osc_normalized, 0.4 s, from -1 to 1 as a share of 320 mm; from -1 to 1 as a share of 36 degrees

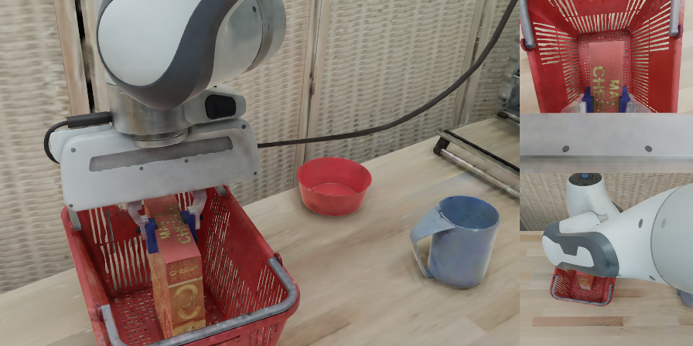R 417 305 157, -20 5 -98, 23 97 0, 28. Camera -75 512 558, 72 -47 -52, -54 -84 1

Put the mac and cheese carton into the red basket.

[-0.001, 0.001, -0.012, 0.002, 0.007, -0.003, 0.39]
